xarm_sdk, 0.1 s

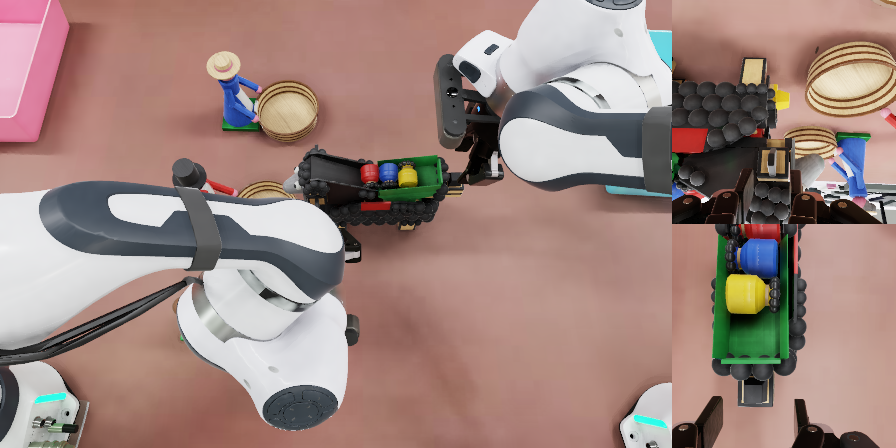R 377 -174 192, 0 16 -99, 100 5 1, 52. L 271 56 182, 76 4 -64, -5 100 0, 26. Camera -4 -1 896, 36 3 -93, 3 -100 -2
right.set_servo_cartesian([376.9, -173.6, 191.8, 179.5, -9.2, 92.7])
right.set_gripper_position(502)
left.set_servo_cartesian([271.5, 56.2, 182.1, 179.9, 49.9, -177.0])
left.set_gripper_position(255)

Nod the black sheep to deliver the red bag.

right.set_servo_cartesian([371.8, -177.0, 192.0, 180.2, -10.2, 93.0])
right.set_gripper_position(496)
left.set_servo_cartesian([271.5, 56.2, 182.1, 179.9, 49.9, -176.9])
left.set_gripper_position(252)
